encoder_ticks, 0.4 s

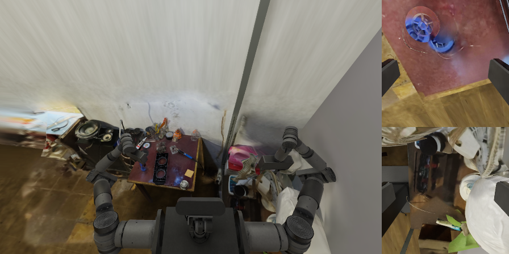R joints -20 48 -134 114 -93 125 66, 340 -422 547, 1 -2 -100, -1 -100 2, 80. L joints -146 -56 134 -115 -71 122 -37, 447 409 450, 1 -1 -100, -46 -89 0, 73. Camera -98 15 1470, 65 3 -76, 2 -100 -2
1816,2595,521,3350,990,3474,2794,80,392,1406,3570,737,1241,3441,1630,73

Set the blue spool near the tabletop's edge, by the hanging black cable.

1816,2595,521,3350,990,3474,2794,80,416,1412,3605,826,1311,3367,1860,72
